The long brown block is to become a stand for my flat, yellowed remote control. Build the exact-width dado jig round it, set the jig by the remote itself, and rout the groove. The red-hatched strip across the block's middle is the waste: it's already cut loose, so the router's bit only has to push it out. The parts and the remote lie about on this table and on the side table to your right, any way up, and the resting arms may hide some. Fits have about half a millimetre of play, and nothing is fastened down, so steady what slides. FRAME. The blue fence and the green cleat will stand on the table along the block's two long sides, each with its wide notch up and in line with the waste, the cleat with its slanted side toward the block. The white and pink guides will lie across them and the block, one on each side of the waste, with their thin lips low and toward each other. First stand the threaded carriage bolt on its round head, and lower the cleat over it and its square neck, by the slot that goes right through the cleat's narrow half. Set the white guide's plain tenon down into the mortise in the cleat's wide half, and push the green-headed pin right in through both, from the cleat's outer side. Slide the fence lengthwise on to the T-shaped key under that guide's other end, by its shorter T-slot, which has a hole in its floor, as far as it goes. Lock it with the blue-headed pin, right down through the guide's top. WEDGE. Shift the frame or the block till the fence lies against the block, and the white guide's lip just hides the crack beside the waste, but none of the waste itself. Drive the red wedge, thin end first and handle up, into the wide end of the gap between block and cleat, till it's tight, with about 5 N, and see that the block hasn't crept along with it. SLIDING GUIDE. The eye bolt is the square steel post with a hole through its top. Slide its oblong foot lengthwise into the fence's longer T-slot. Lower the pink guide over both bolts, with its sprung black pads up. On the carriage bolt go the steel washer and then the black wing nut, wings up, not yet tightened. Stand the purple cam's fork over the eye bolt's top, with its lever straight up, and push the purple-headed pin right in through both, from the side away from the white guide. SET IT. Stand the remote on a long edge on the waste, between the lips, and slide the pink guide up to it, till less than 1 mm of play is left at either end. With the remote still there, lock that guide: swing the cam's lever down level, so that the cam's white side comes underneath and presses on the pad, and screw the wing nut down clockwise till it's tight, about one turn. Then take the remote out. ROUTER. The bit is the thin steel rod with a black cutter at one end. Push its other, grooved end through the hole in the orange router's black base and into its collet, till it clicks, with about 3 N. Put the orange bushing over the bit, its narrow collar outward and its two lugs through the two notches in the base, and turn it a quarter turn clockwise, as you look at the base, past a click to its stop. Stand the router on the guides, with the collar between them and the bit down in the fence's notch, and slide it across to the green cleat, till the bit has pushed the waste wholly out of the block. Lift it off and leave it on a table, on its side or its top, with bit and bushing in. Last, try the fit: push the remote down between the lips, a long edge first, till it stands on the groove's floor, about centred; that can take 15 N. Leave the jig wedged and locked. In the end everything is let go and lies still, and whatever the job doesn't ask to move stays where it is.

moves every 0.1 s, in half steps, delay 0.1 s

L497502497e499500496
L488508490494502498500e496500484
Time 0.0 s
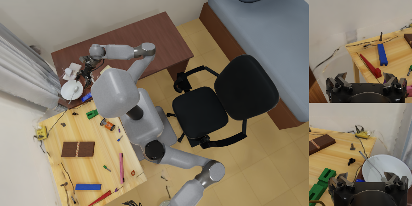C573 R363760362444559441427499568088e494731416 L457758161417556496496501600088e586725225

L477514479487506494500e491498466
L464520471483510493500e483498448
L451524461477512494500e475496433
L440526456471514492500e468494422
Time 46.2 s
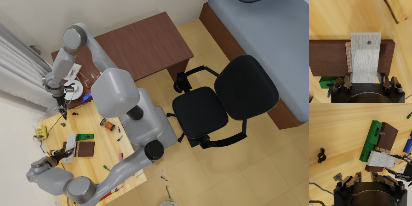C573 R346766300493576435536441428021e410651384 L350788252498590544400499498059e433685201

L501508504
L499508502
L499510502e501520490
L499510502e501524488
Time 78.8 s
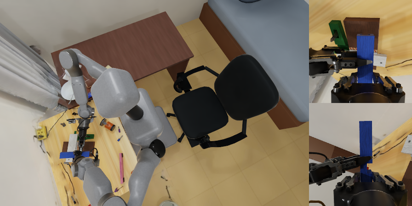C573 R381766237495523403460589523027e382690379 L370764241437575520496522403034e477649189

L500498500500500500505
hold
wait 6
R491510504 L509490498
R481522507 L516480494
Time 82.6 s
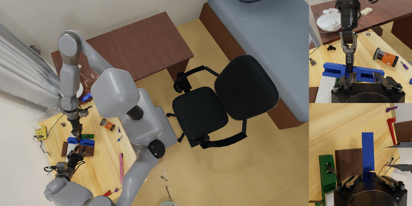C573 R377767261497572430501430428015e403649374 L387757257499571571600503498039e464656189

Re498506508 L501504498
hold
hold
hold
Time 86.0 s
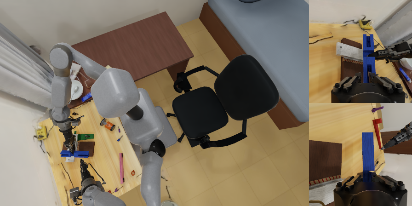C573 R371765241507562422508422438014e391657361 L386760232443563554508439579017e499658177

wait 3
L485510510
L471520521502500501500
L473530524
L475530522
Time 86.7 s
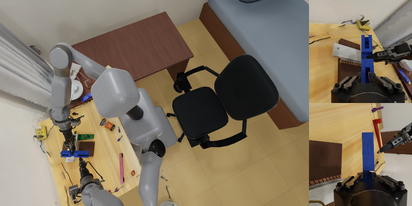C573 R371765241507562422508422438014e391657361 L382762236443561555509439578017e494658177

L484522514
L490514506e488514492
L494506500e498512493
hold
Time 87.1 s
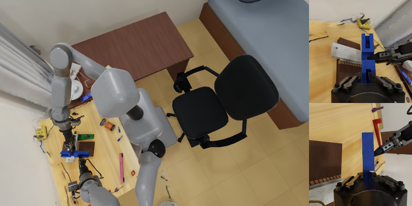C573 R371765241507562422508422438014e391657361 L380765239443562555509439578017e489660177

hold
L499502496
L499502496
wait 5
L500500500500500500483
L500500500500500500483
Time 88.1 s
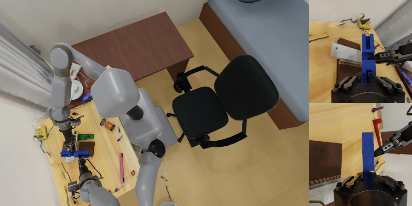C573 R371765241507562422508422438014e391657361 L380766238443562554508439579011e489660176

L499498502500500500490
L499498502500500500490
L500500500500500500490
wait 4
R500502500500500500514
R500502500500500500508
R500500500500500500506
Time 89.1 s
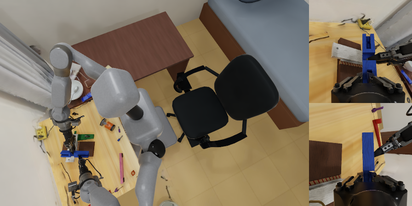C573 R371765241507562422508422438022e391657361 L380766238443562554508439579011e489660176

hold
hold
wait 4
R499492510500500500514 L501508490
R498484520500500500514 L502516478
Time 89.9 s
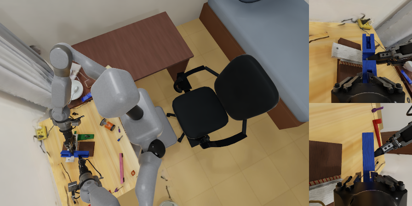C573 R371764241507562422508422438026e392656362 L380766238443562555509439579011e489661176

R498480531500500500510 L505536458492498498490
R499476535 L509548446483496495490
R493474546505512489500 L522556452462494494490
R489472555508524479500 L534558462446494491490
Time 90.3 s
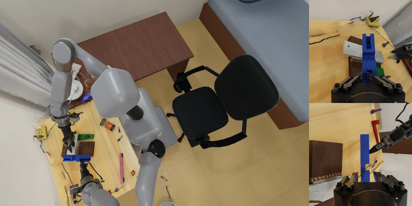C573 R370760248506563422503422437036e396654368 L381775227443571542504451587011e487659178

R481488547510536472500 L544552490443498488490
R477506537512544464500 L544554500443496488490
R475522528515546461500 L535558510453498489490e420482550
R471526521515548463500 L527566514465500490490e412508534
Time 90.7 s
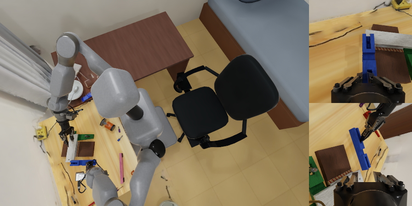C573 R366759255500567426469430436036e401650371 L388785223447584511498486599011e478651187

R470532517515546463500 L516558511481500495490
R473536515515546463500 L511546511490502497490
R470538512515546463500 L505524504
R473538509515546461500 L505510505
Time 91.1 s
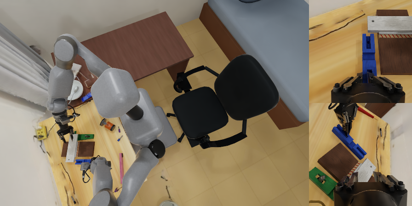C573 R360765258496575434430451448036e400649365 L390795225450587499498499600011e465653192

R469542506515546463500
R470544502515546463500 Le505508489
R474552497513546462500 Le505508489
R474556491513546462500
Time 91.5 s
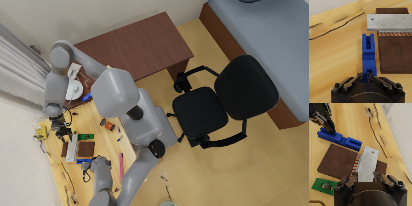C573 R353775259498583445404483478036e394652357 L391796225450587499498500600011e465654191

R483558487511536470500
R487554480508526479500
R495534488505514489500
R497512497
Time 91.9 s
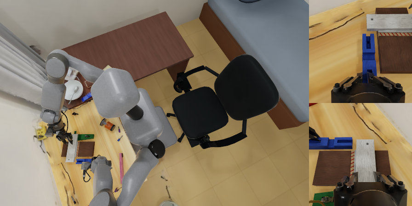C573 R351784256502586450400500497036e388657350 L391796225450587499498500600011e465655191

hold
hold
hold
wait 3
R499506496500500500537
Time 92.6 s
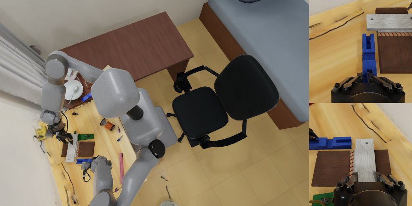C573 R351785256501587450400501498036e387658349 L391796225450587499498500600011e465655191

R500512494500500500537
R500514492500500500526
R501512490500500500508
R501512490
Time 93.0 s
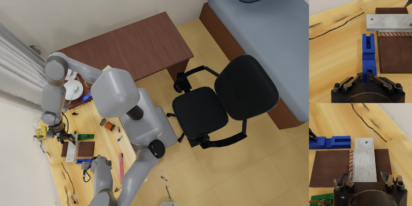C573 R351788255501587450400501498072e386660347 L391796225450587499498500600011e465655191

R501514490
R500520485
R501526482
R502520486
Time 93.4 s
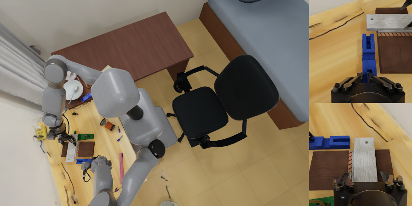C573 R351791253501587451400500498072e385662345 L391796225450587499498500600011e465655191

R502512492
R499504496
hold
hold
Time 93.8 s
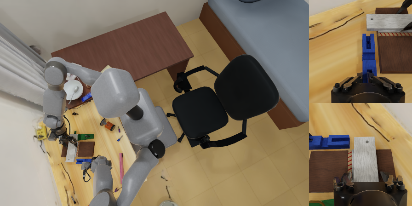C573 R351794252501587451400501498072e383663343 L391796225450587499498500600011e465655191

hold
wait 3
R501500498501500498460
R501500498501500498460
R502500501500500500460
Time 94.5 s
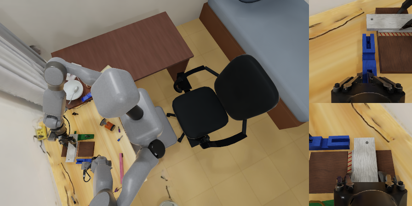C573 R351793251502587450400501498060e383663343 L391796225450587499498500600011e465655191

R501500502500500500460
R501500502500500500460
R499500502500500500460
hold
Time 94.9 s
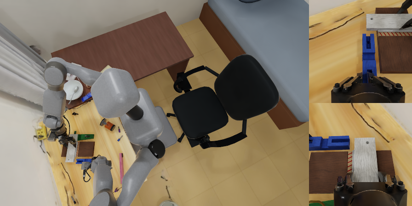C573 R351793251502587450400501498059e383663343 L391796225450587499498500600011e465655191

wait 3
L495502503
L492504508
L487506509
L485506508
L485506508
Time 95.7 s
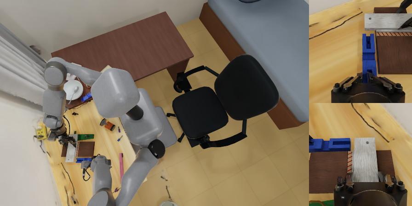C573 R350793251502587450400501498059e383664343 L389797227450587499498500600011e463656191

L485504508e491514493
L482502503e496514491
L481500501
L482500499
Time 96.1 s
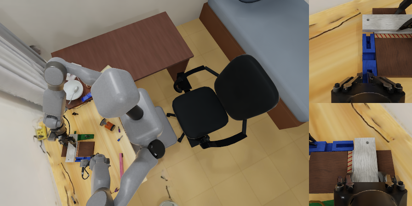C573 R350793251502587450400501498059e383664343 L387798228450587499498500600011e461658190

L484500500
L488500499
L492500498
L494500498
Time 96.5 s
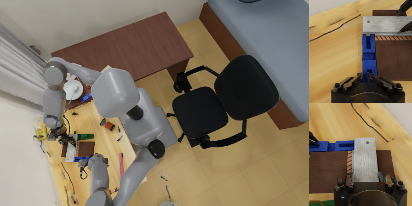C573 R350793251501587450400501498059e383664343 L385798228450587499498500600011e460658191

L494500498
L494500498
L494500498
L494500498
L496500499
L494500498
L492500500
L492500500
L494500500
L494500498
L496500499
L496500499
L496500499
L496500499
L496500499
L494500498
L494500500
L492500500
L490500499
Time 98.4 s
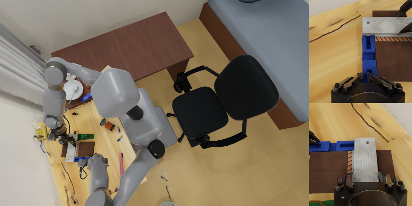C573 R350793251502587450400501498059e383663343 L384798228450587499498500600011e459659191

L488500499
L488500499e503510488
L492500500e503510488
hold
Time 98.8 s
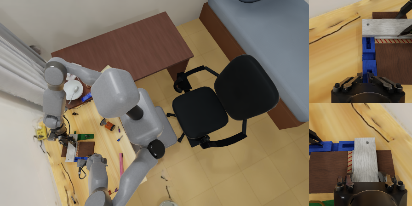C573 R350793251502587450400501498059e383663343 L383798228450587499498500600011e459660190

hold
hold
L488500499
L478500498
L471500498
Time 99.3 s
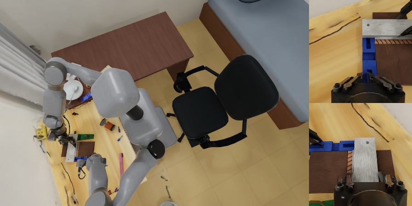C573 R350793251502587450400501498059e383663343 L381798228450587499498500600011e459660190

L471500498
L471500498
L469500498e494516492
L471500498e494518490
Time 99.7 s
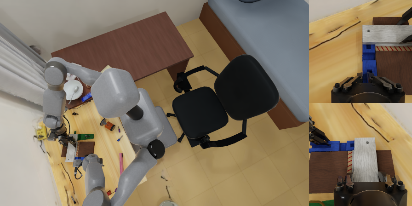C573 R350793251502587450400501498059e383663343 L376798228450587499498500600011e456662190

L471500498
L480500498
L490500499
L494500498
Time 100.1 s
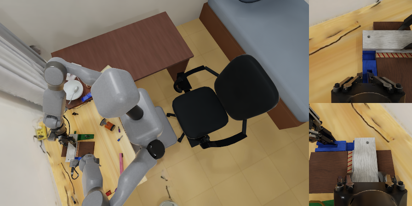C573 R350793251502587450400501498059e383663343 L372798228450587499498500600011e455664190

L494500498e503510490
L494500498e503510488
L496500501
L496500499
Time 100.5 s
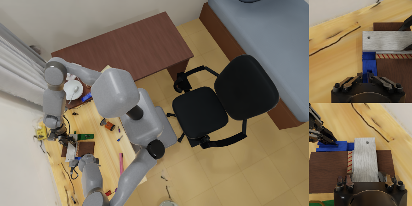C573 R350793251502587450400501498059e383663343 L371798228450587499498500600011e455665189

L494500498
L494500498
L496500499
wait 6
R502500499500500500516 L498500499500500500514
